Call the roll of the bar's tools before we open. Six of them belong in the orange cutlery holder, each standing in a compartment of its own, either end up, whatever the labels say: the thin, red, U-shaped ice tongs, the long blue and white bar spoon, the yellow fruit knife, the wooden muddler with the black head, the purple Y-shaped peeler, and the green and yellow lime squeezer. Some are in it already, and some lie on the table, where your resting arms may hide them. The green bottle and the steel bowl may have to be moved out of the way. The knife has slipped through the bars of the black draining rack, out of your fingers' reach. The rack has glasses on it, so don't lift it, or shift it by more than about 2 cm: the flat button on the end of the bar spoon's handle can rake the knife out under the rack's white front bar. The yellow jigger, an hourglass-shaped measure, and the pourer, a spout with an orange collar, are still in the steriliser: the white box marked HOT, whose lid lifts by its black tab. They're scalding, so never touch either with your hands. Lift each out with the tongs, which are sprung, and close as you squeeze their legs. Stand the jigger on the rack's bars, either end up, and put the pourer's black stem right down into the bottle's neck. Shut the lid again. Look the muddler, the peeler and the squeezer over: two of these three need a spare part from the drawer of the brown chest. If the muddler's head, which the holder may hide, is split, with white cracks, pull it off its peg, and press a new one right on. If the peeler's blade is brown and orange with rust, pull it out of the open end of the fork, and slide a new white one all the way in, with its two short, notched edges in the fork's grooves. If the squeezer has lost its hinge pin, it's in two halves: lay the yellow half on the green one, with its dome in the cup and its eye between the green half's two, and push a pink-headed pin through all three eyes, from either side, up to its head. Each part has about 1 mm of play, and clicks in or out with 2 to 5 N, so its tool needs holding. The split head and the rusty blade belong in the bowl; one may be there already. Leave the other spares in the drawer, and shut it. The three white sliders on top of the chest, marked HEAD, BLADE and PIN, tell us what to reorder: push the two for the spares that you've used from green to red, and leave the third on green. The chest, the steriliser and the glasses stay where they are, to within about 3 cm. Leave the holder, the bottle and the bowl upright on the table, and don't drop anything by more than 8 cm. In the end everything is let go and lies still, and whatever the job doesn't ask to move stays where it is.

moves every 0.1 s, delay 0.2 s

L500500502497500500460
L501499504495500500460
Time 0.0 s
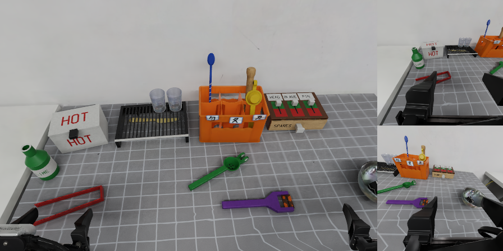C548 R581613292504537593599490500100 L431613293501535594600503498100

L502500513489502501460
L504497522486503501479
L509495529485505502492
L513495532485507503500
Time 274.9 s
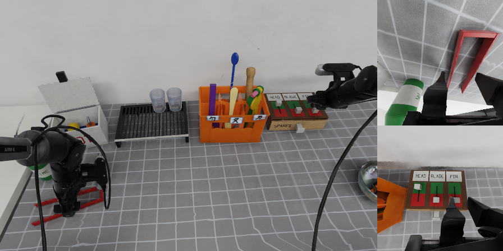C548 R593628379499581558600501501034 L412649311468594491530502404067

L498501499
L498500499
L498500499
hold
hold
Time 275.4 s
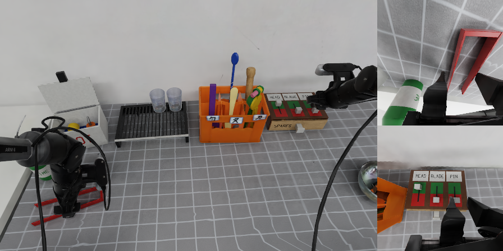C548 R593628379499581558600501501034 L411649310468594491530502405067

hold
hold
L500500500499499500477
L500500500499499500477
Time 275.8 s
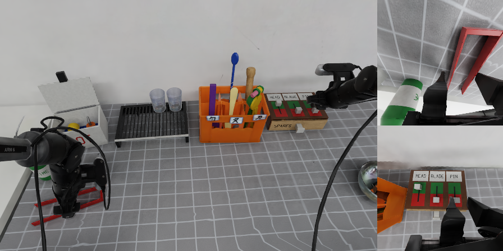C548 R593628379499581558600501501034 L411649310468594491531502405067

L500500500499500500489
hold
hold
hold
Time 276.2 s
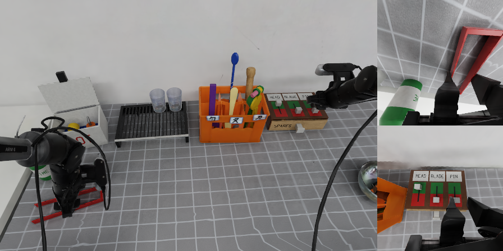C548 R593628379499581558600501501034 L411650310468594491531501405044

hold
hold
hold
L501492500
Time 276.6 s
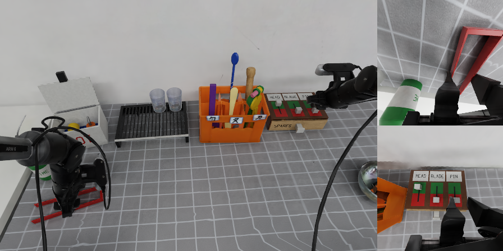C548 R593628379499581558600501501034 L411650310467594490531501405044

L501485500
L500474503504498500500
L499466508508497500500
L497467515513494500500
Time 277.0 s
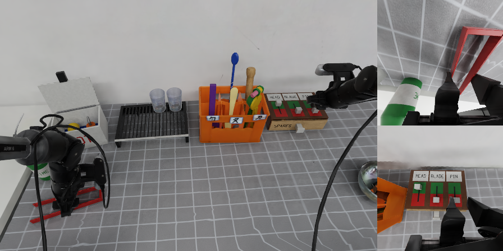C548 R593628379499581558600501501034 L411647310467594490532500405044

L495471519517492500500
L495475522519491500500
L495477524522490500500
L495477527523490499500
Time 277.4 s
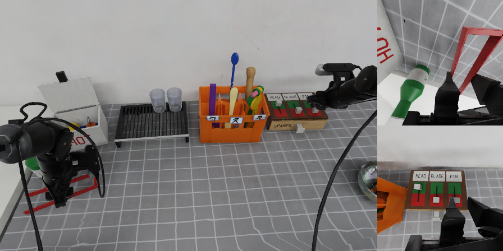C548 R593628379499581558600501501034 L410638314468595499538512408044

L494476528524490499500
L494475526524491498500
L495473525524491498500
L496472524524491497500
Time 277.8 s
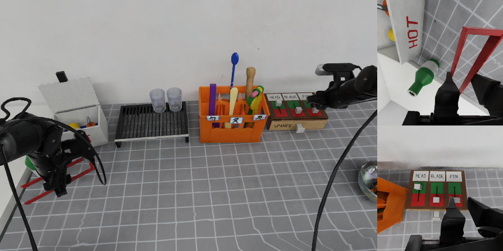C548 R593628379499581558600501501034 L408631321468593515549530418044

L497472522523491497500
L497470520523492496500
L498468519523493495500
L499467518523493494500
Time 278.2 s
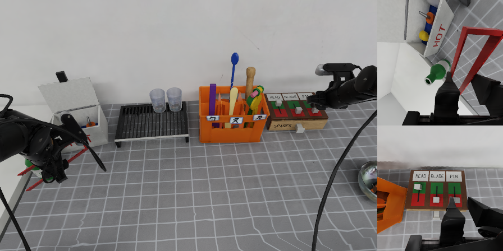C548 R593628379499581558600501501034 L406623328468588533558547434044

L499467518523493492500
L499468519523493491500
L499470520523493490500
L500472522523493489500
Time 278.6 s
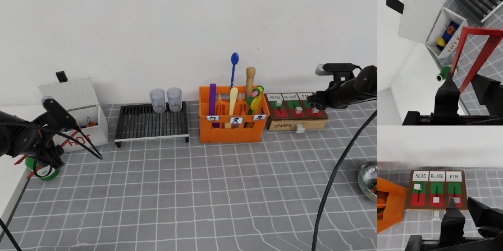C548 R593628379499581558600501501034 L405614333469581550567556451044

L499473524523492488500
L499475526522492487500
L498475527522492486500
L497477530521492485500
